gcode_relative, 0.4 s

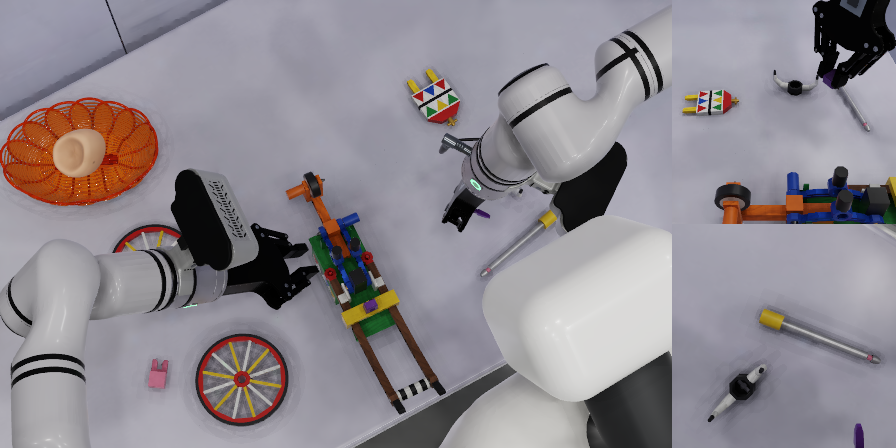R 290 -108 107, 18 1 -98, -50 86 -9, 16. L 320 75 113, -8 -70 -71, -99 11 0, 21. Camera 14 224 1205, 28 -17 -94, -53 -85 0

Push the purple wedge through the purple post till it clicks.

T1 G91 G1 X-27.0 Y34.0 Z13.1 A-1.7 B6.8 C39.0 S0.0
T2 G91 G1 X0.5 Y0.2 Z-0.3 A0.0 B0.0 C0.0 S20.4
